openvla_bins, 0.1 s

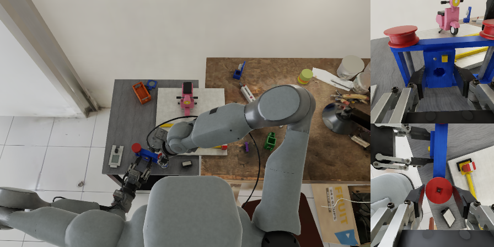R -96 142 1158, -25 32 91, 33 -86 40, 47. L -168 149 1217, 34 -72 61, 93 32 -15, 40. Camera 1229, -1 -40 -91

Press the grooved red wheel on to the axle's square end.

129 127 125 128 128 128 139 128 128 128 128 128 128 0
